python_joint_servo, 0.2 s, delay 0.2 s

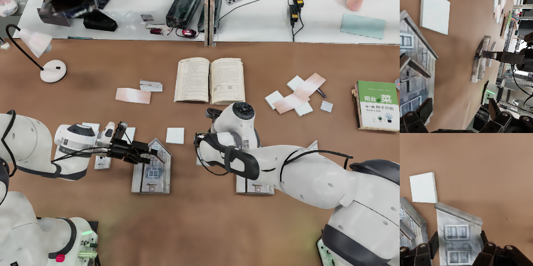R joints 85 29 -32 -117 53 148 18, 362 7 94, -1 32 -95, -6 -95 -32, 63. L joints -57 4 36 -157 -94 118 57, 299 211 130, -8 -89 -44, 15 -45 88, 87. Camera 1 4 1129, 38 2 -93, 3 -100 -1
right.servo_j([1.477, 0.499, -0.551, -2.047, 0.918, 2.582, 0.312])
right.gripper.move(0.063)
left.servo_j([-0.991, 0.077, 0.632, -2.747, -1.648, 2.055, 0.996])
left.gripper.move(0.087)

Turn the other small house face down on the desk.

right.servo_j([1.234, 0.369, -0.331, -2.165, 1.445, 2.654, -0.287])
right.gripper.move(0.024)
left.servo_j([-1.022, 0.137, 0.579, -2.700, -1.819, 1.971, 1.079])
